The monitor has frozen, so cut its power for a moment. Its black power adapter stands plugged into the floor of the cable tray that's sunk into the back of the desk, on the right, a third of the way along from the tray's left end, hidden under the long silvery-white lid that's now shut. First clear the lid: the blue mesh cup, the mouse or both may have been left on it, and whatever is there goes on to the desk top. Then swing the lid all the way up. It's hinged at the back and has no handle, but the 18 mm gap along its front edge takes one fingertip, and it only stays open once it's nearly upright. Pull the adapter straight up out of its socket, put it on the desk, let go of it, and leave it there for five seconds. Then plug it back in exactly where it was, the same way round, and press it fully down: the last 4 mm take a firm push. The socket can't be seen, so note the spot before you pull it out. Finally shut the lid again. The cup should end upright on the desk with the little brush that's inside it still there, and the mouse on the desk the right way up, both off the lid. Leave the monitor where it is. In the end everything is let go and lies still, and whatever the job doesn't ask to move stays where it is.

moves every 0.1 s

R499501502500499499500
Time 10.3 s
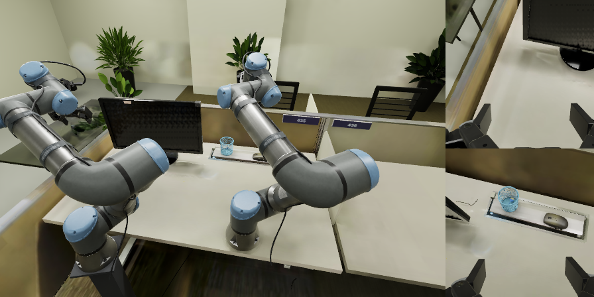C535 R527629505494587548599500512087 L343630477492587548599500515087

R497504507499497498500
R493508515497493496500
R488513523496489494500
R484518530495485492500
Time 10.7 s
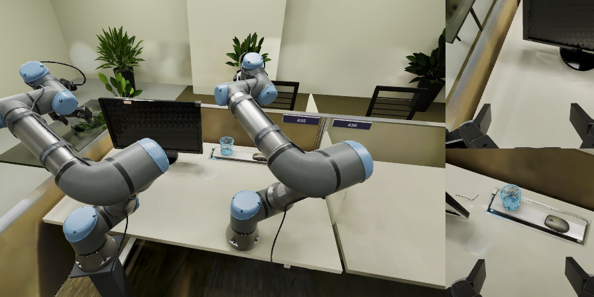C535 R524632510495589544598495521087 L343630477492587548599500515087

R482525536494482490500
R481531541492479489500
R480538545491476489500
R479544547490474489500
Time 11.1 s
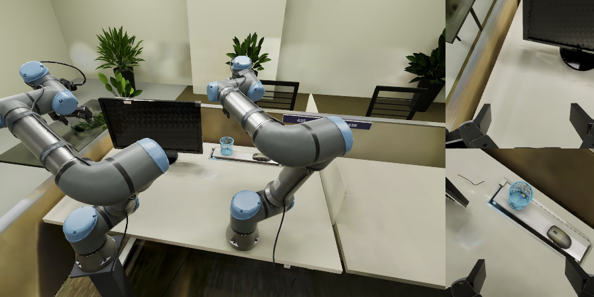C535 R518644525497594534587486547087 L343630477492587548599500515087

R479551548490473490500
R480556547490473491500
R482561546490473492500
R483565543490472493500
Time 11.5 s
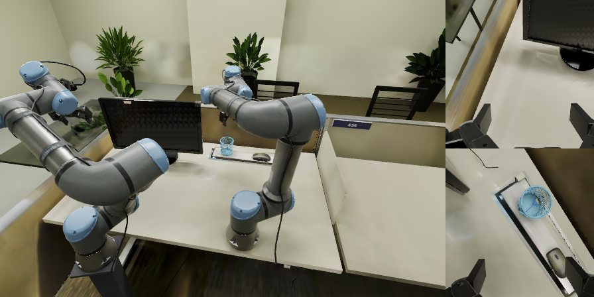C535 R511665542498598521564485575087 L343630477492587548599500515087

R485567539490473494500
R488568534490474495500
R490565529490476497500
R492561524491478498500
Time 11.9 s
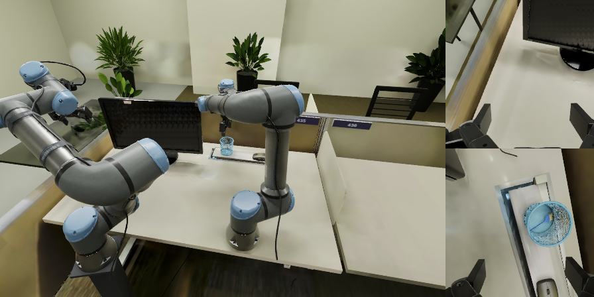C535 R506689554499600508536493593087 L343630477492587548599500515087

R494554520492482499500
R496546515494485499500
R497534511496489500500
R498521506498493500500
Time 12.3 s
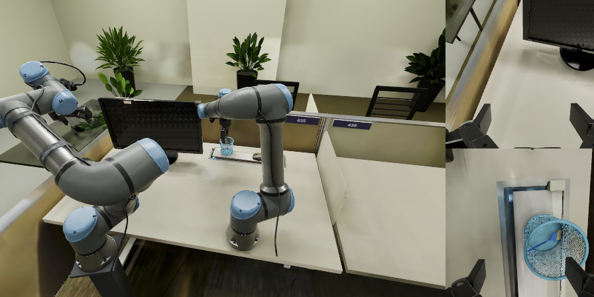C535 R505704558500600501519500598087 L343630477492587548599500515087

R499509503499497500500
R499503501
R499500501
hold
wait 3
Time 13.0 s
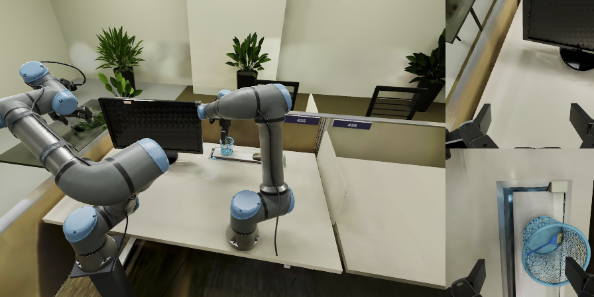C535 R505706559500600500517500599087 L343630477492587548599500515087

R501504501500500500488
R502508501500500500488
R504513501500500500472
R505515500500500500482
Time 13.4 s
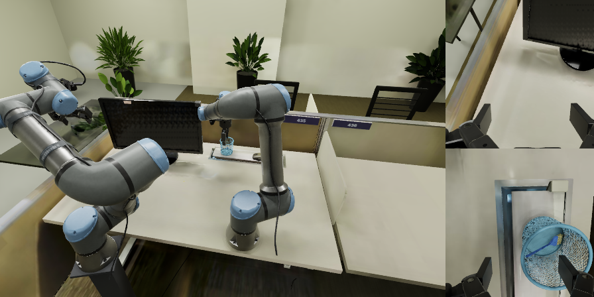C535 R505709559500600500517500599069 L343630477492587548599500515087

R504515500500500500471
R503514500500500500484
R502511500500500500481
R502509500500500500492
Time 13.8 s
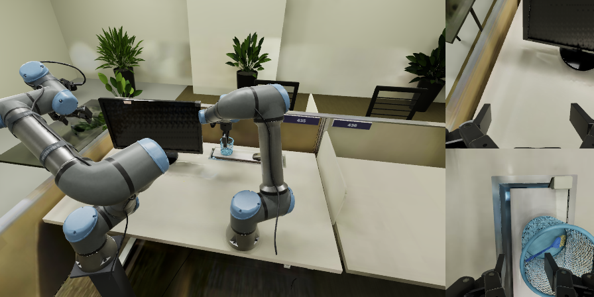C535 R506713560500600500517500599044 L343630477492587548599500515087

R501505500500500500493
R501503499
R501501499500500500460
R501501499500500500460
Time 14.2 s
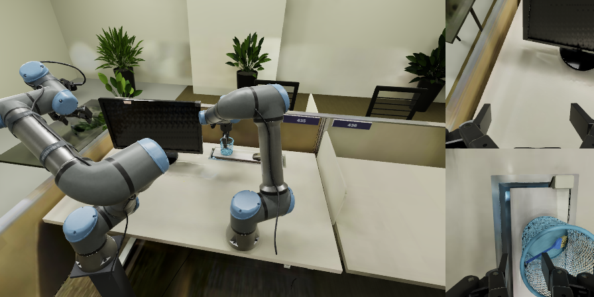C535 R506714560500600500517500599033 L343630477492587548599500515087

R501501500500500500460
R501501500500500500475
R500501500500500500490
R500501500500500500493
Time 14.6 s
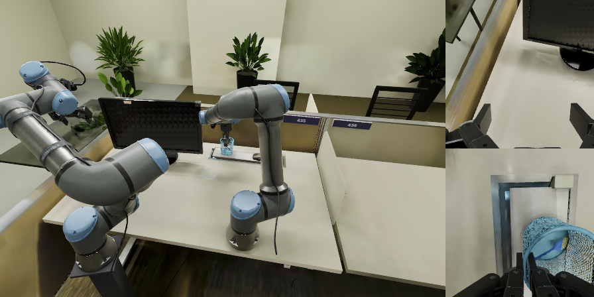C535 R506714560500600500517500599007 L343630477492587548599500515087

R500496499500500500493
R500491499500500500493
R499482495
R498476494
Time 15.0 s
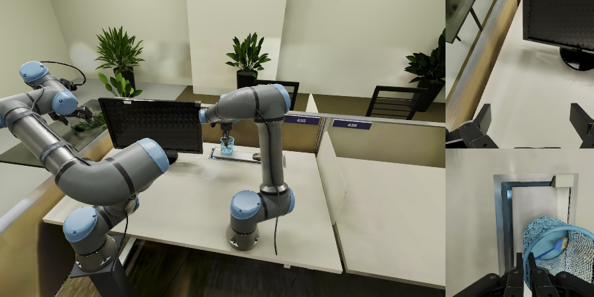C535 R507711558500600500517500599007 L343630477492587548599500515087

R497475491
R497478491
R497486494
R499493497
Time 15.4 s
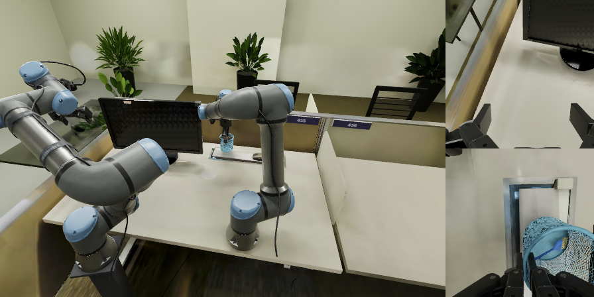C535 R506704556500600500517500599007 L343630477492587548599500515087

hold
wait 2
R496498493
R488498475
R479499449
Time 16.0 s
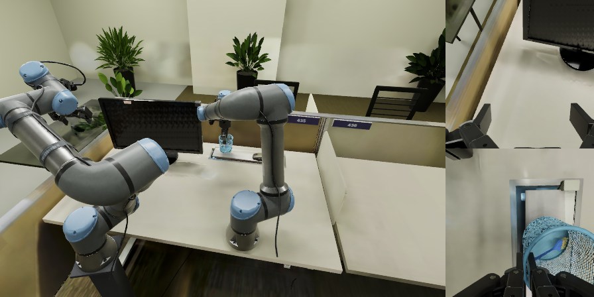C535 R503704550500600500517500599007 L343630477492587548599500515087

R474501427
R476505414
R482509410
R490513417
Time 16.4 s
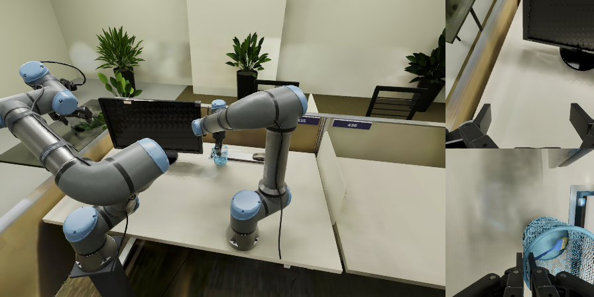C535 R496706520500600500517500599007 L343630477492587548599500515087

R496513432
R499510456
R500505480
R500501495
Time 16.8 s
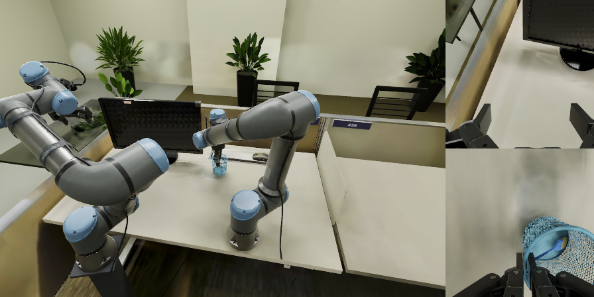C535 R495710505500600500517500599007 L343630477492587548599500515087

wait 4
R500503500
R500506500
R500510501
R500511501
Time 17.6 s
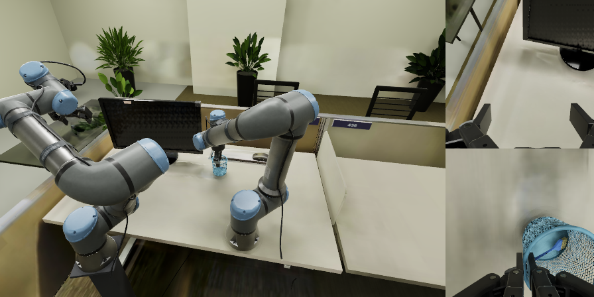C535 R495712505499600500517500599007 L343630477492587548599500515087

R500510500
R500508500
R500506500
R500505501
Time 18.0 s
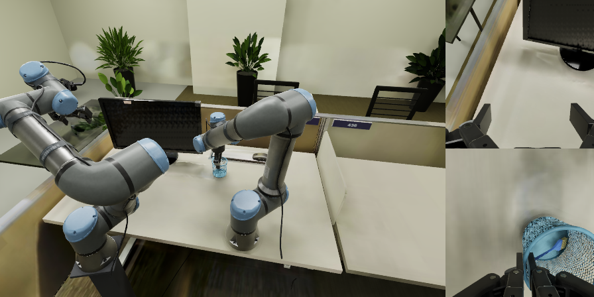C535 R495714505499600500517500599007 L343630477492587548599500515087

R500503500
hold
R500501500500500500533
R500500501500500500533
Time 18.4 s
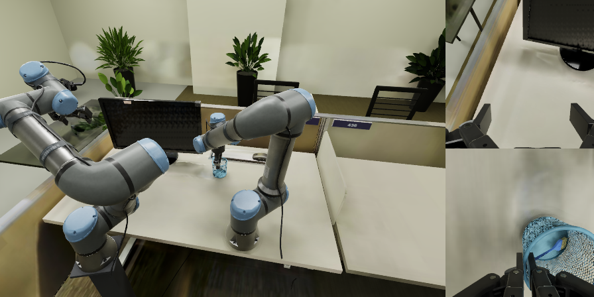C535 R495715505499600500517500599011 L343630477492587548599500515087

R500500501500500500533
R500501500500500500523
R500495500500500500521
R500490501500500500510
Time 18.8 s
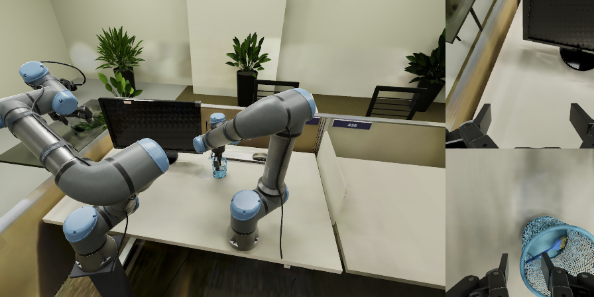C535 R495714505500600500517500599044 L343630477492587548599500515087

R501483501500500500524
R502481502500500500516
R505480504500500500528
R507481505500500500517
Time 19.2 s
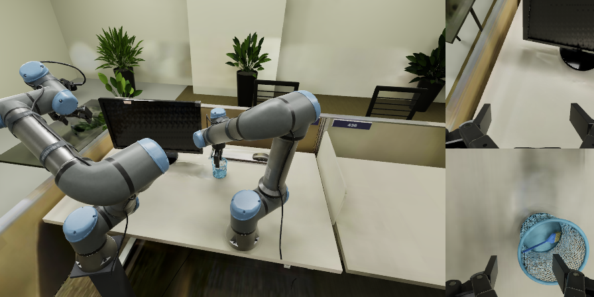C535 R497708506500600500517500599069 L343630477492587548599500515087

R508484506500500500524
R508486505500500500513
R505492504500500500510
R502496502
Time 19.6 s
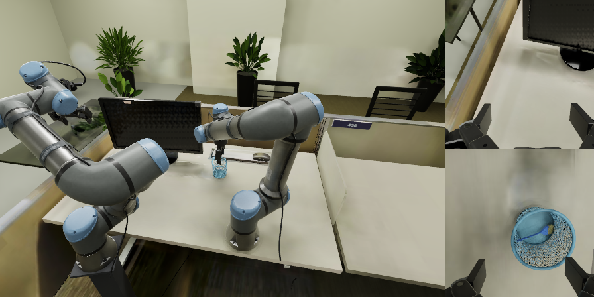C535 R499704508500600500517500599087 L343630477492587548599500515087

hold
hold
R504500507
R516502524500501500500
R536505548500502500500
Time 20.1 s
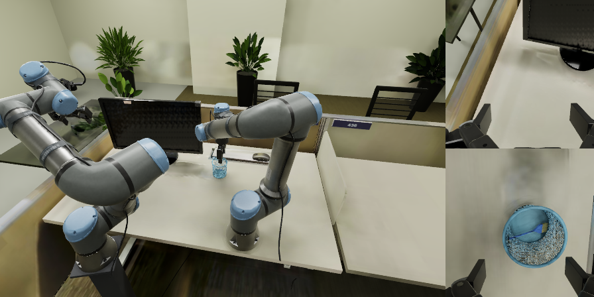C535 R502704513500600500518500598087 L343630477492587548599500515087

R559510569500503500500
R582518579500504500500
R602526579500504500500
R614532569500504500500
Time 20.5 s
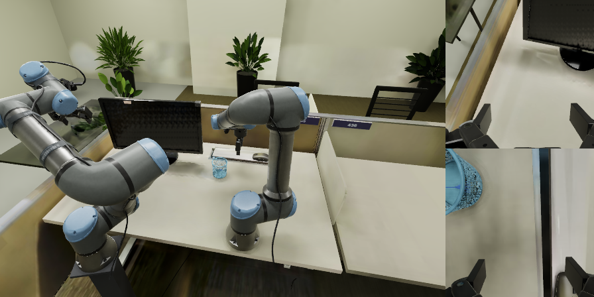C535 R532711540500600500522500598087 L343630477492587548599500515087

R615534554500503500500
R600531535500503500500
R568522519
R531510507
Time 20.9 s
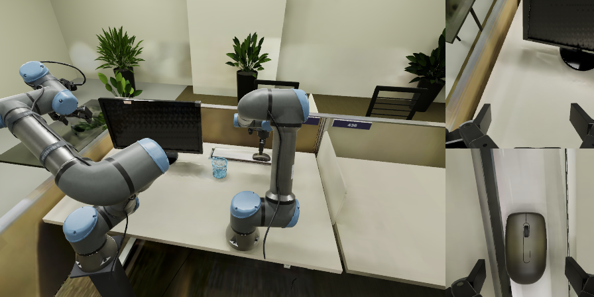C535 R564721552500600500525500597087 L343630477492587548599500515087

R507503502
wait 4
R500504500
R500507500
R500511499
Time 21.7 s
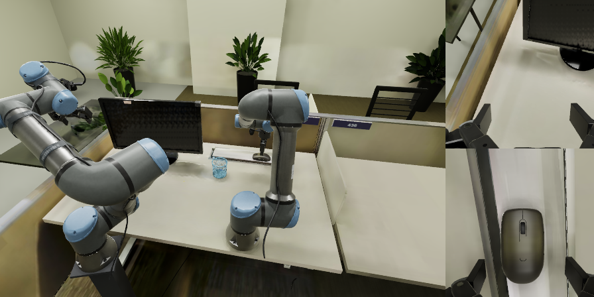C535 R565722553500600500525500597087 L343630477492587548599500515087

R500513499
R500515499500501500500
R500515499
R500515499
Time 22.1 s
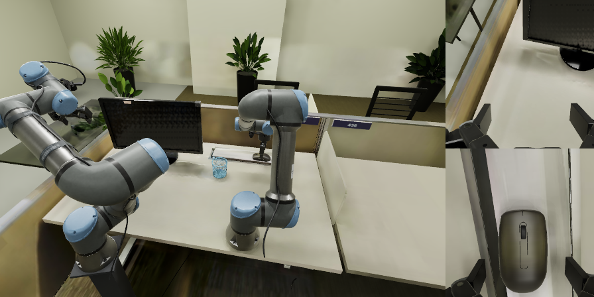C535 R565727553500600501526499597087 L343630477492587548599500515087

R499514499
R499513499
R499512499
R500510499
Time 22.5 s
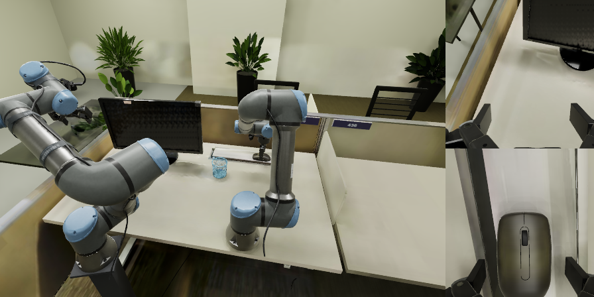C535 R565731553500600501526499597087 L343630477492587548599500515087

R500508499
R500504499
R500502499
R500501499499501500460
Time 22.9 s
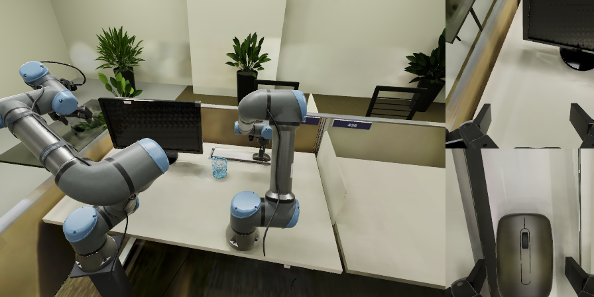C535 R565732552500600501526500597087 L343630477492587548599500515087

R500501499499501500460
R500502499499500500460
R500501500500500500460
R500496500500500500460
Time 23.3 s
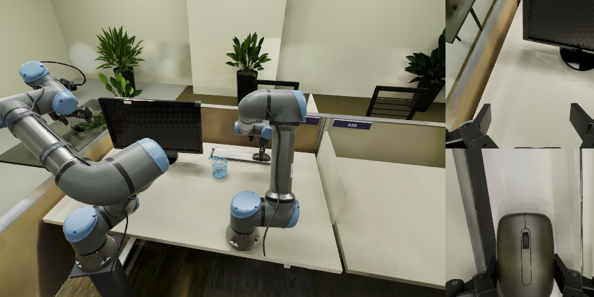C535 R565733552500600500526500596061 L343630477492587548599500515087

R500491499500500500460
R499482496500500500460
R498476494
R497476491
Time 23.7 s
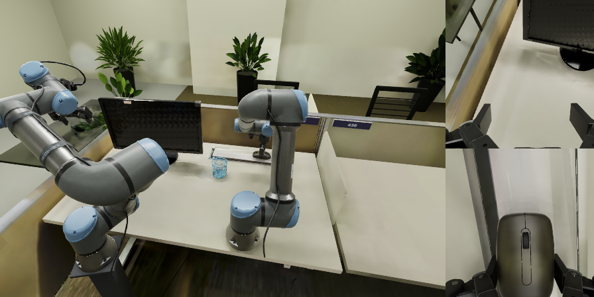C535 R564727551500600500526500596061 L343630477492587548599500515087

R497480488
R498488492
R499494496
hold
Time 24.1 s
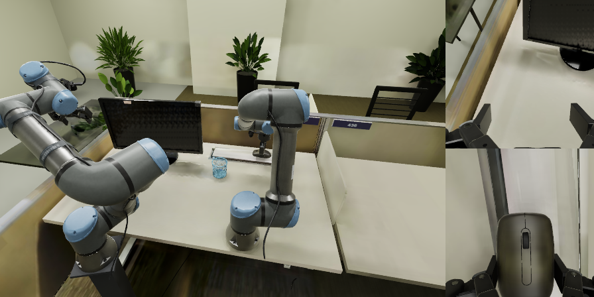C535 R563723548500600500526500596061 L343630477492587548599500515087

hold
R498501493
R493505476500497500490
R486510454500495500490
R483513439500492500490
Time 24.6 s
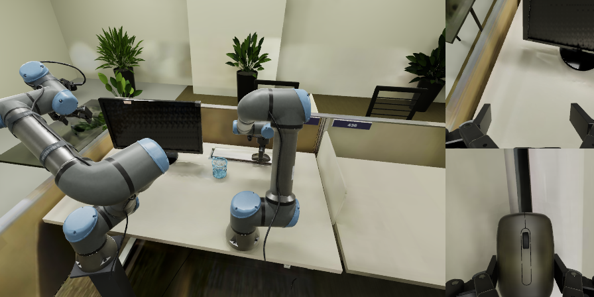C535 R560725538500600500523500597061 L343630477492587548599500515087

R484513439500493500490
R490510455500495500490
R495504479
R499501495
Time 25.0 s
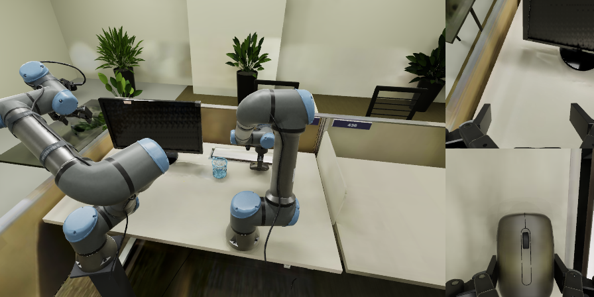C535 R557729523500600499517501598061 L343630477492587548599500515087

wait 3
R500503501
R500506501
R500510500
R500511499
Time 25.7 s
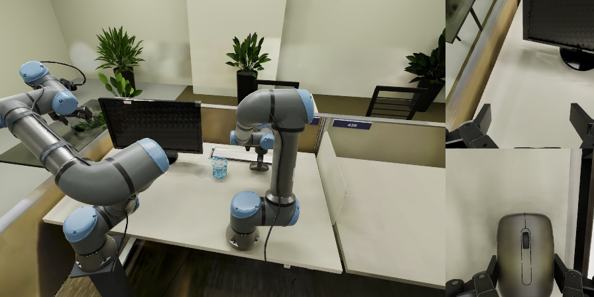C535 R557730524500600500517500598061 L343630477492587548599500515087

R500510499
R500509499
R500507499
R500505499
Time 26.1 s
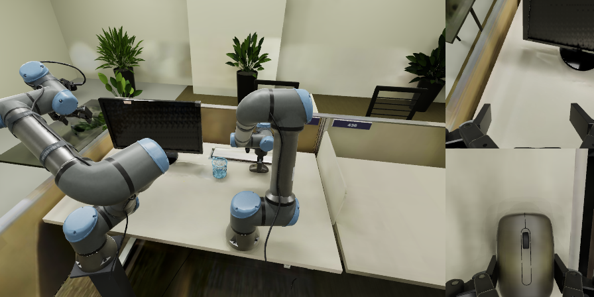C535 R557733524500600500517500598061 L343630477492587548599500515087

R500503499
R500502499
R500502499500500500527
R500502499500500500527
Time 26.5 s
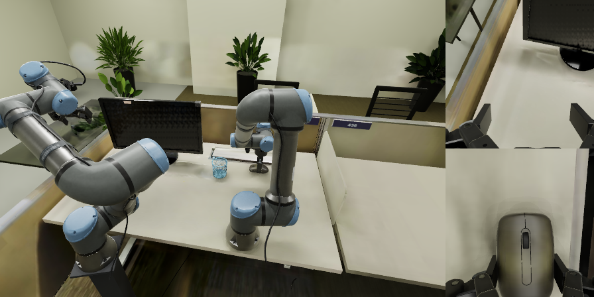C535 R557733524500600500517500598062 L343630477492587548599500515087

R500502499500500500527
R500501500500500500524
R498484502500500500510
R497467505
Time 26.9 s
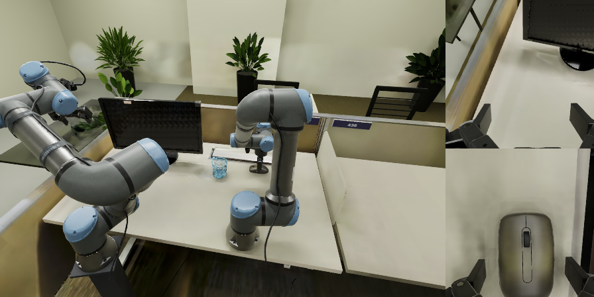C535 R557731524500600500517501598087 L343630477492587548599500515087

R489451516
R484448525
R479452530
R481458528
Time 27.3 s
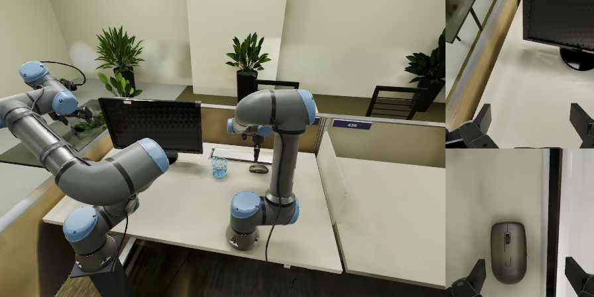C535 R551714532500600500517500598087 L343630477492587548599500515087

R488476517
R495489508
hold
hold
R499501504501500500500
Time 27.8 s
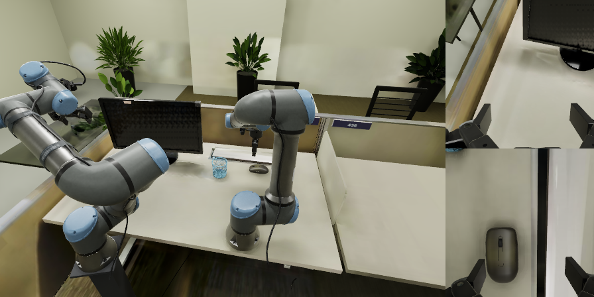C535 R549710535500600500517500598087 L343630477492587548599500515087

R495508512504500499500
R489518524508499498500
R482528533511499497500
R478532538513499496500
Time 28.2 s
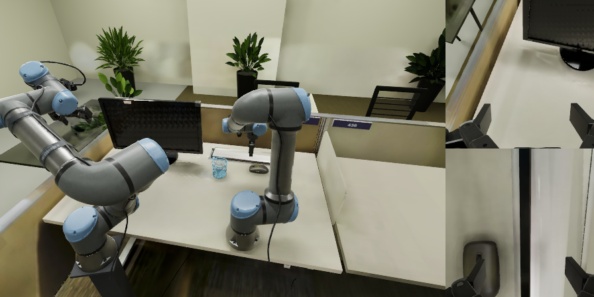C535 R545716544502599511516489598087 L343630477492587548599500515087

R475532537514500497500
R475529534515500497500
R476525528513501499500
R480519521511500499500
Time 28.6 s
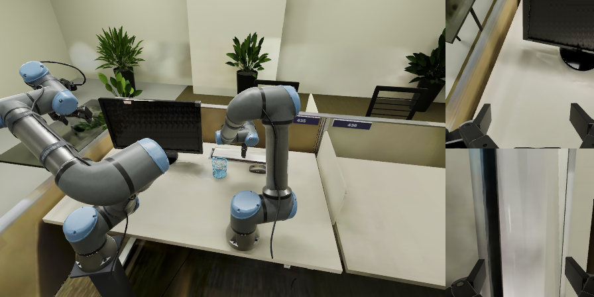C535 R537725555505596527516473595087 L343630477492587548599500515087

R487513512507500500500
R494507505503500499500
R499503501
hold
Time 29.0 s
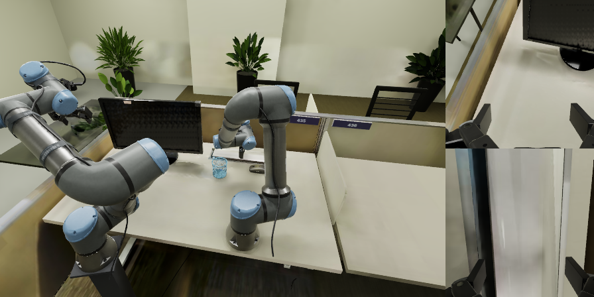C535 R534728558506595532516467593087 L343630477492587548599500515087

hold
hold
R500504501
R500508503
R501511505
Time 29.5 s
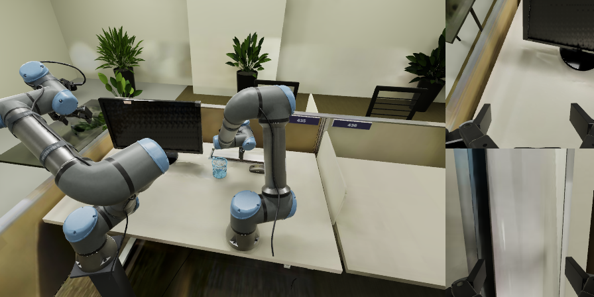C535 R534730559506595532516468593087 L343630477492587548599500515087

R501510505
R501508504
R500505502
R500504502
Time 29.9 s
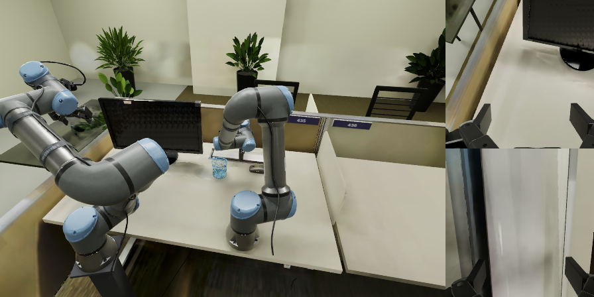C535 R534732560506595532516468593087 L343630477492587548599500515087

R500503501
R500504502
R501503502
R501505502
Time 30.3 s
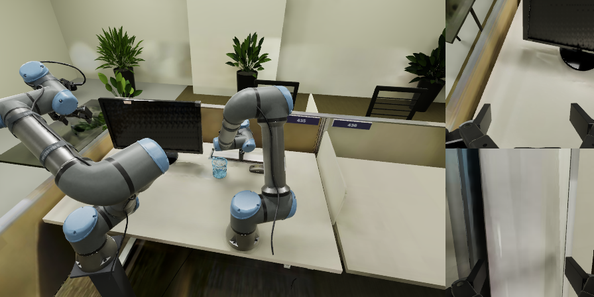C535 R534733560506595532516468593087 L343630477492587548599500515087

R501506502
R500508503
R500508503
R500508503
